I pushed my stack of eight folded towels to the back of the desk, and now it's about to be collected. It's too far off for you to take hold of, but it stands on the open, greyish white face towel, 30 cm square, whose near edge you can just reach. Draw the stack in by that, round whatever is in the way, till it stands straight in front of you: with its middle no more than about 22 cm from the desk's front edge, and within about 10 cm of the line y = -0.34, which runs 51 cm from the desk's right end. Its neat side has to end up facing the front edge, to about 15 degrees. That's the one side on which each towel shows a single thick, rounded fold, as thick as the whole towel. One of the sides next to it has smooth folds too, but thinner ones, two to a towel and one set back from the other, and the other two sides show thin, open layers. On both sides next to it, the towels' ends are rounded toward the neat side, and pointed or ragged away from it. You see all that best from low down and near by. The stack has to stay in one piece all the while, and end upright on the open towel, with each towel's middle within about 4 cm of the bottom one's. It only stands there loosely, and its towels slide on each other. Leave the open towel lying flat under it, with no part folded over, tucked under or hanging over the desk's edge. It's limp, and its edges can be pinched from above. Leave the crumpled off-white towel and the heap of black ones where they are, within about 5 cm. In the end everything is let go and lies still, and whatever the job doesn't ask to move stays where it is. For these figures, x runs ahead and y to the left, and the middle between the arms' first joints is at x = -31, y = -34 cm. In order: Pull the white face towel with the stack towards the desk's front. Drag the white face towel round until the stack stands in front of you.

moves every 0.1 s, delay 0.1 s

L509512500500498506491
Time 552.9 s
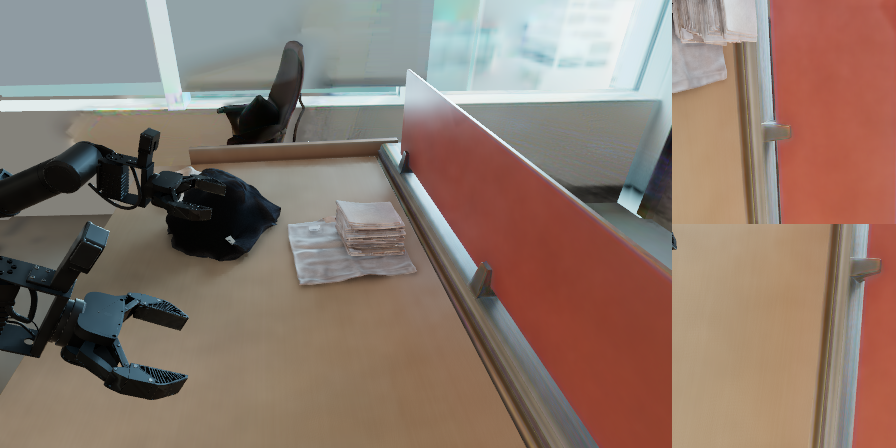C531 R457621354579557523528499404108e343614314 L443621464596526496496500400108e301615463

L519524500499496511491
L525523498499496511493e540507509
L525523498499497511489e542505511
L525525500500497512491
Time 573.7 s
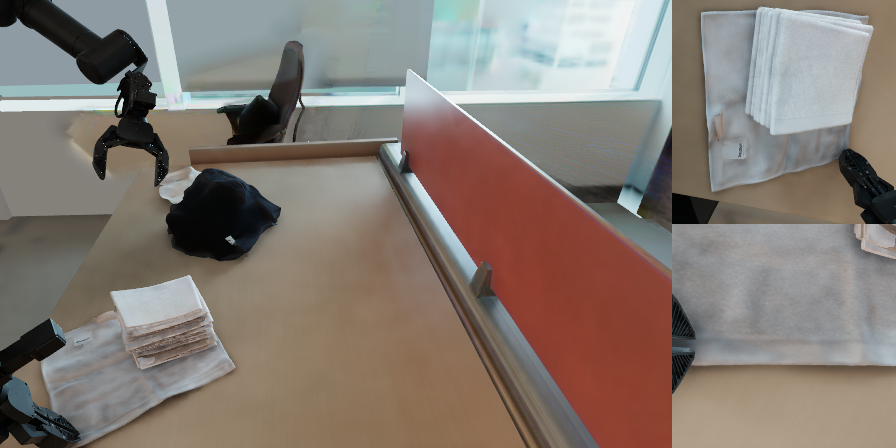C531 R396674354527592527567503426009e353572271 L385616469503574433418464456108e312521521

R527497466499482498492
R529497470499482498492
R534497474499482498492
R535498478499482498492
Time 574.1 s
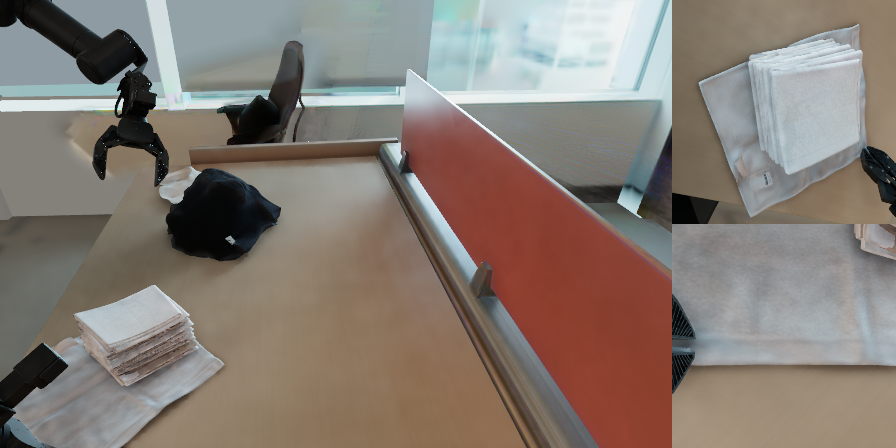C531 R405674342519592534585502447009e355563268 L385616469503575433418464456108e312521521

R538497484499481498492
R538497489500481498492
R540497499501481498492
R540497504500481499492
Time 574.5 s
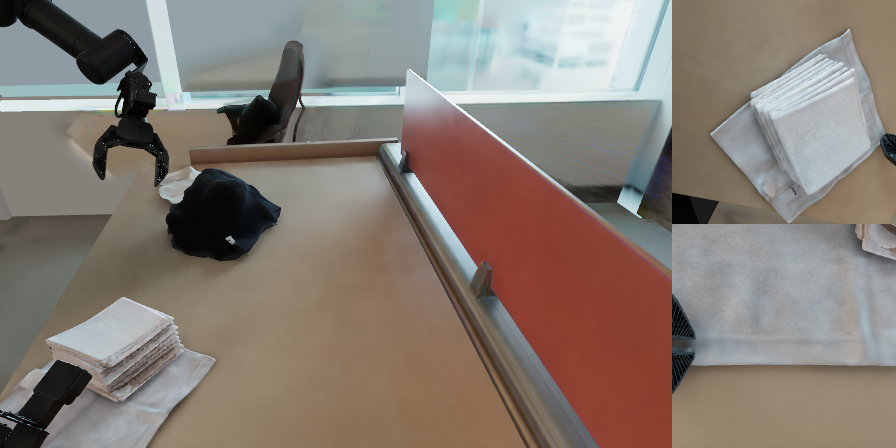C531 R418674337509592537596502474009e359565270 L385616469503575433418464456108e312521521

R540497513500481498492
R539496519501481498492
R533496523501483498492
R529496522501486498492e519522520
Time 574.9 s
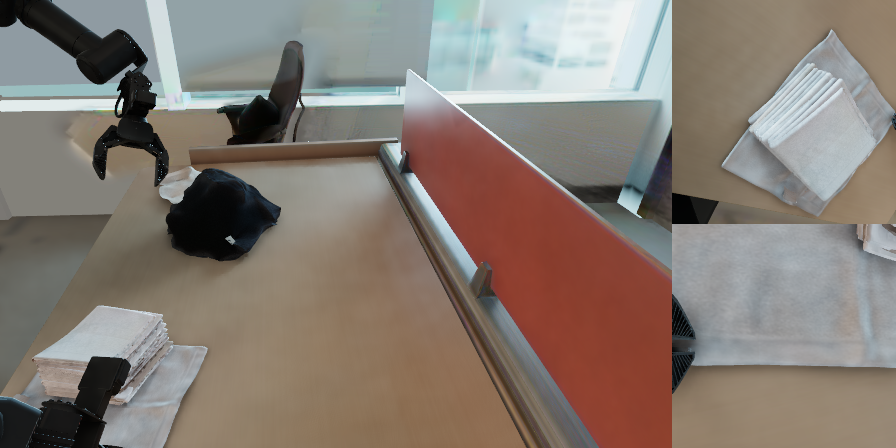C531 R432674343498593538600501503009e367574277 L385616469503574433418464456108e312521521

R523496519501489499492e516517518
R519496517501492499492
R515496514501493498492
R512496513501494498492
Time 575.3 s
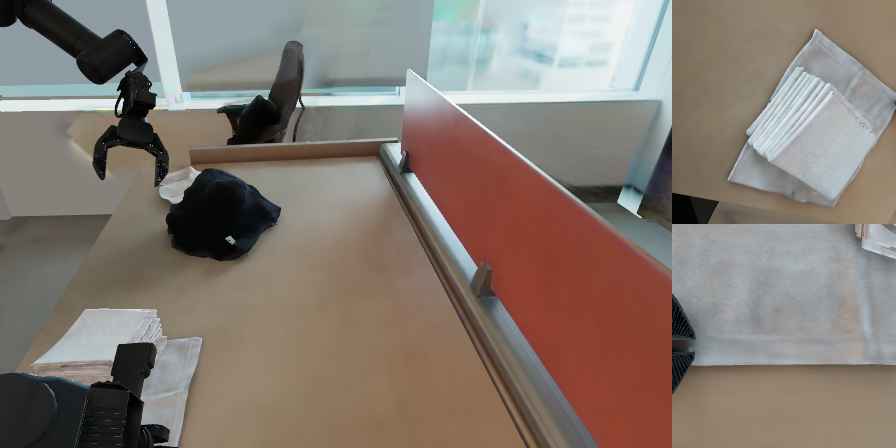C531 R437674349494592538599501514009e372579282 L385616469503574433418464456108e312521521

R510497510501495499492
R509496510501495499492
R509496509500496499492
R509496509500496499492
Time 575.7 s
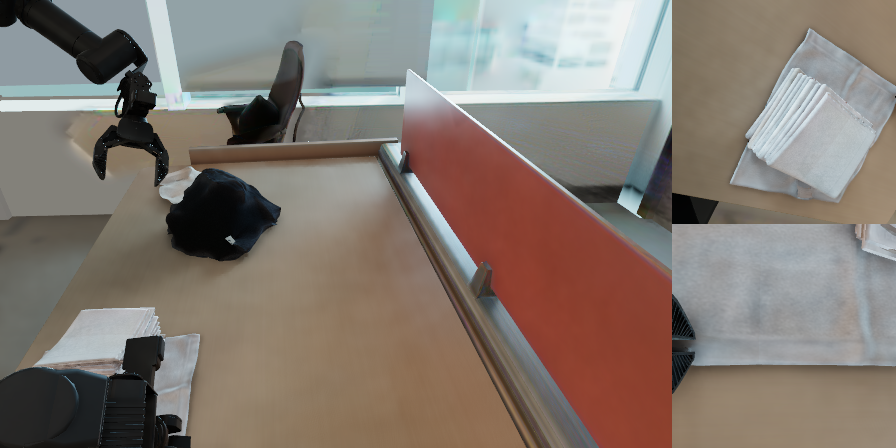C531 R439674351492592538598501519009e374580285 L385616469503574433418464456108e312521521

R509497509501496499492
R507497507501497499492
R505497504
R504496503
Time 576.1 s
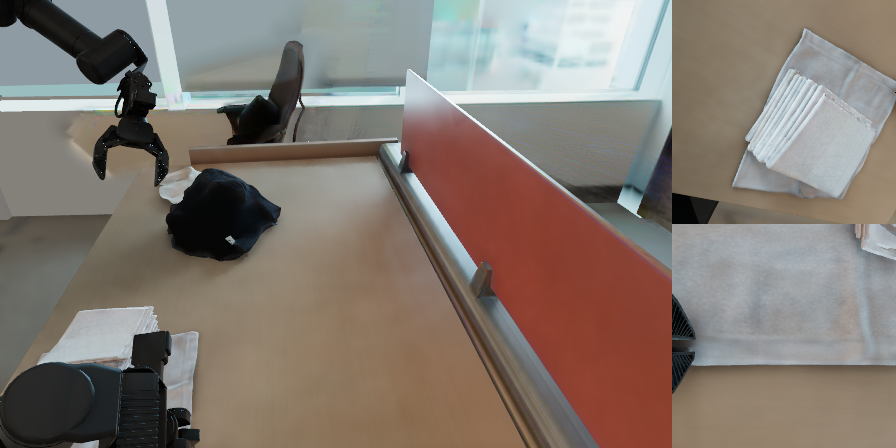C531 R441674353490592538597501523009e376581287 L385616469503574433418464456108e312521521

R503497502
R503497502
R503497502
R503497502
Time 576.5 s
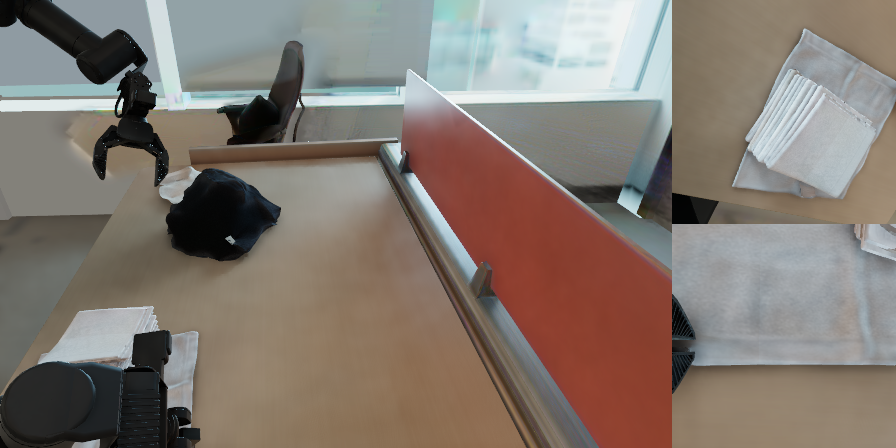C531 R441673353490592538597501523009e376581287 L385616469503574433418464456108e312521521

R502498502
hold
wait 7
R500500500500500500520
R500500500500500500520
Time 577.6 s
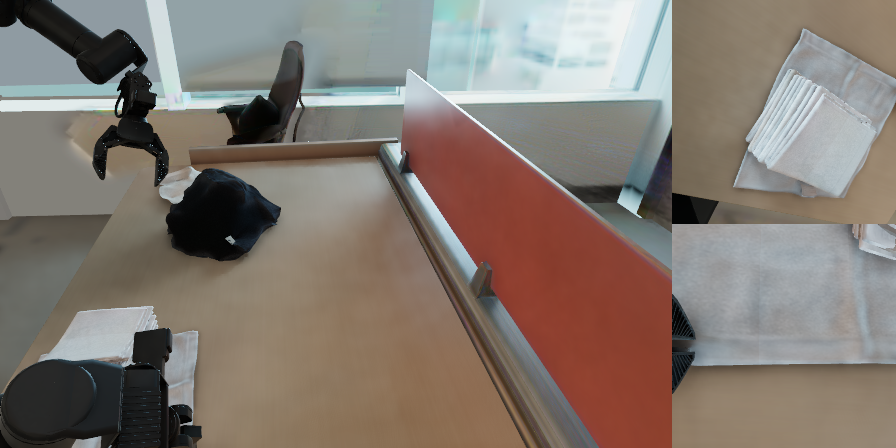C531 R441673353491592538597500523016e377581287 L385616469503574433418464456108e312521521

R500500500500500500517
R500500499500500500507
hold
hold
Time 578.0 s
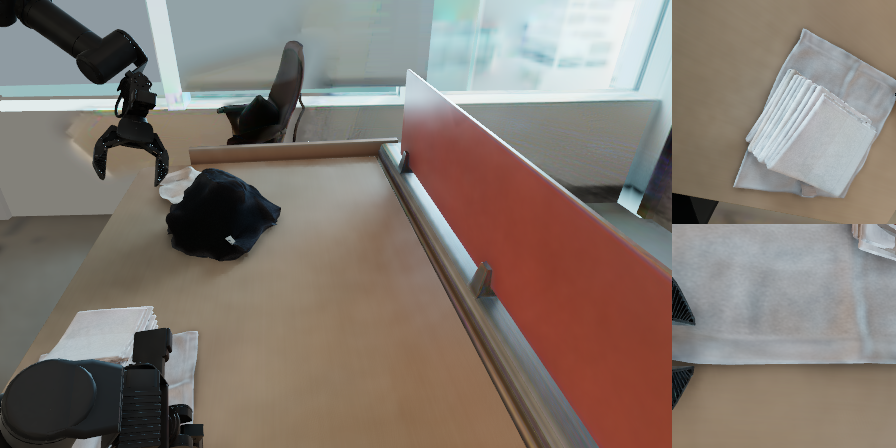C531 R441673354491592538597500523027e377581287 L385616469503574433418464456108e312521521

hold
hold
R498493499500500500517
R496486499500500500517
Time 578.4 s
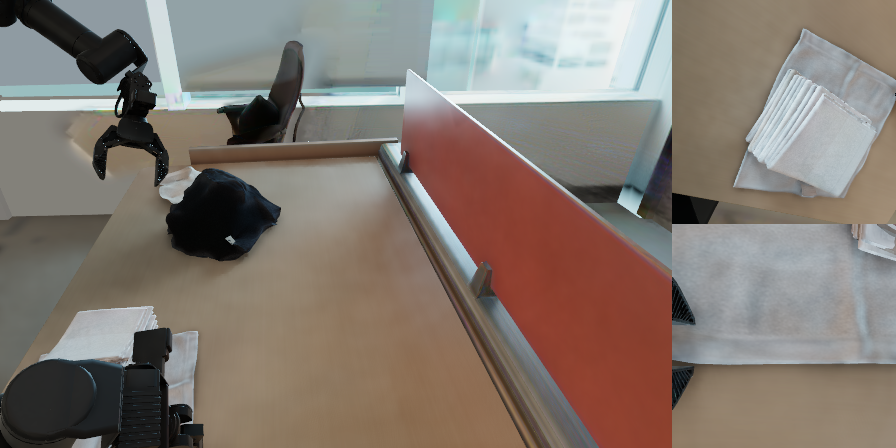C531 R441671353491592538597500523035e376579285 L385616469503574433418464456108e312521521

R490475498500500500524
R483468498500500500516
R480465497500499500510
R478466497
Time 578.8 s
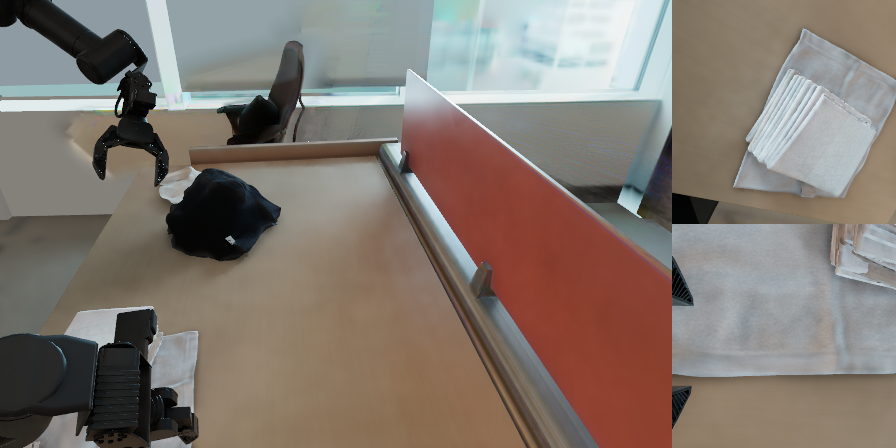C531 R436660353491592538597500523055e373575281 L385616469503574433418464456108e312521521

R487480498
R495494499
R497502499
R497502500
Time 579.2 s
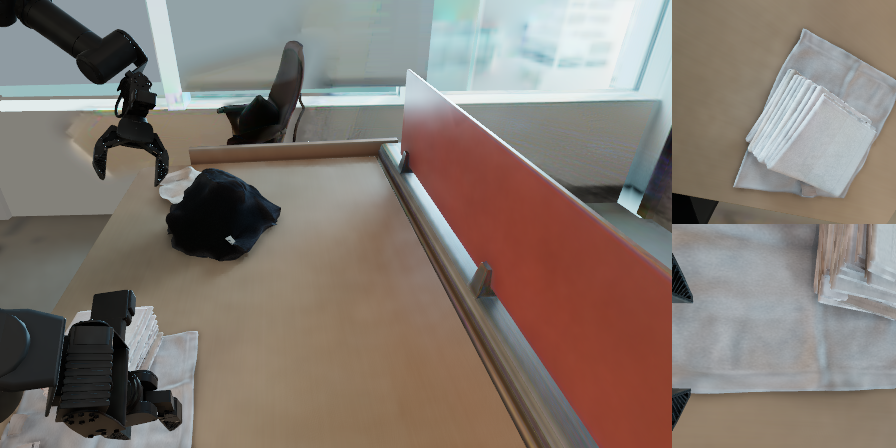C531 R433655352491592538597499524055e371571278 L385616469503574433418464456108e312521521

R498501500
R498501500
hold
hold
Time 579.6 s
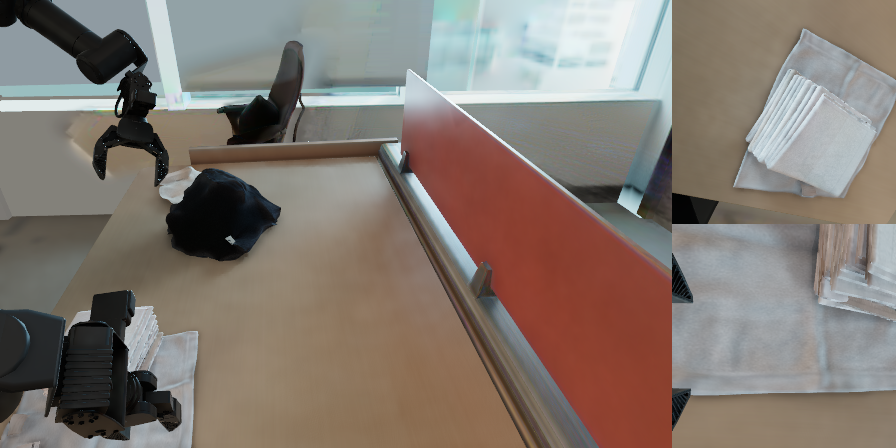C531 R433655352491592538597500524055e371571278 L385616469503574433418464456108e312521521

hold
hold
hold
hold
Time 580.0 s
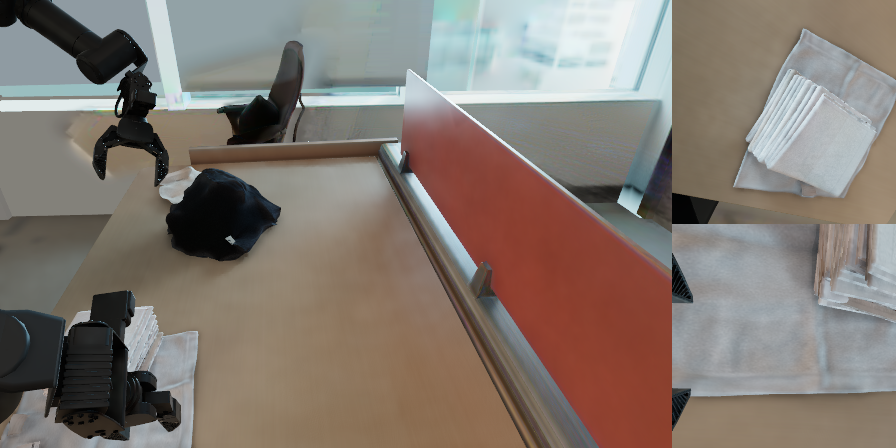C531 R433655352491592538597500524055e371571278 L385616469503574433418464456108e312521521

hold
hold
hold
hold
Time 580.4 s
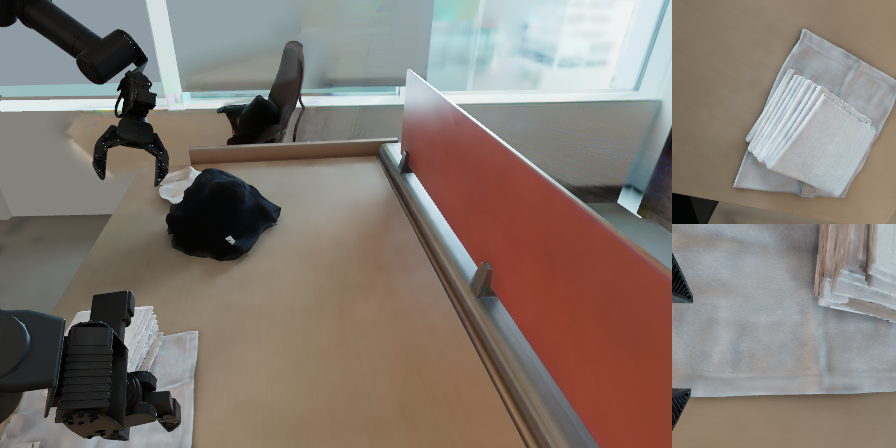C531 R433655352491592538597500524055e371571278 L385616469503574433418464456108e312521521

done
